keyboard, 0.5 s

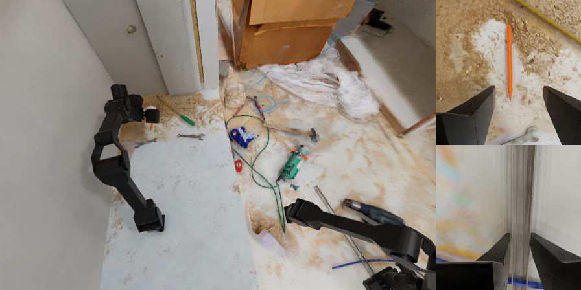R 604 939 -108, -1 100 2, -93 0 -38, 16. L -359 759 543, 7 87 49, 99 -2 -10, 46. Camera 951, -2 89 46, 100 2 0

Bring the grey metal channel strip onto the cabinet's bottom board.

R> r15 s1 x16
